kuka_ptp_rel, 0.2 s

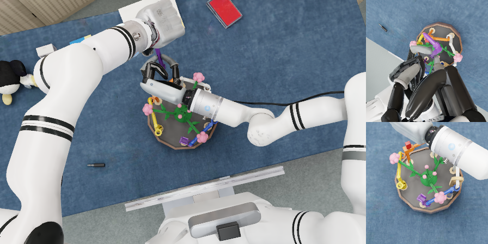R joints 66 -82 27 -106 -53 43 220, 469 44 334, 89 -16 -42, 13 99 -11, 8, tips -19 105 109, -36 114 135, -30 83 79, -44 83 63, -60 81 54. L joints -116 -47 14 -66 162 38 -93, 473 46 395, -25 15 -96, 47 -84 -26, 25, tips 17 97 121, 42 120 139, 32 81 77, 43 81 61, 56 86 48. Camera 225 42 1008, 10 -2 -99, -24 -97 0

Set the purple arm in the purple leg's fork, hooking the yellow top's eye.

R: PTP_REL {A1 0.00, A2 0.00, A3 0.06, A4 0.06, A5 0.00, A6 -0.10, A7 0.06}
R: GRIP(0.0)
L: PTP_REL {A1 -3.41, A2 -2.90, A3 4.85, A4 2.84, A5 -2.12, A6 1.93, A7 0.41}
L: GRIP(22.3)
